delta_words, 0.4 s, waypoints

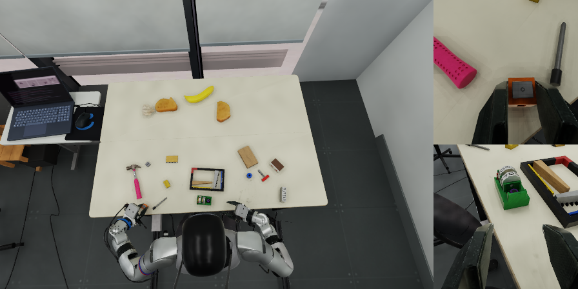R 48 1048 72, -88 34 34, 36 1 93, 45. L -350 1075 78, 41 64 65, 85 0 -53, 22. Camera 1104, 0 94 35, 100 0 0

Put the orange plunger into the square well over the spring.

R left 21 away 7 tipnear 3 ccw 1 tipright 6 L right 25 up 29 away 2 tipnear 1 cw 5 tipleft 1 close 12
